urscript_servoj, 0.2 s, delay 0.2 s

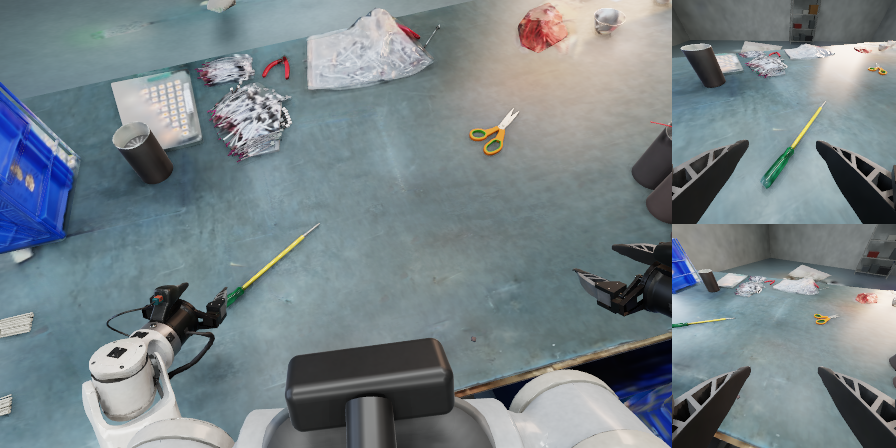R joints -131 -62 166 -130 19 50 77, 254 -401 283, 75 32 -59, 39 -92 0, 82. L joints 116 -81 -124 -133 5 49 -51, 357 298 151, 78 -24 -57, -27 -96 3, 82. Camera 1 4 914, 53 1 -85, -10 -99 -8
servoj([-2.2936, -1.0848, 2.8945, -2.2710, 0.3343, 0.8650, 1.3453]) # right
rq_move(0) # right
servoj([2.0259, -1.4139, -2.1565, -2.3261, 0.0823, 0.8637, -0.8898]) # left
rq_move(0) # left

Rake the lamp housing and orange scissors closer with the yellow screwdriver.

servoj([2.0274, -1.3377, -2.1737, -2.1655, 0.0290, 0.6679, -0.9882]) # left
rq_move(28) # left
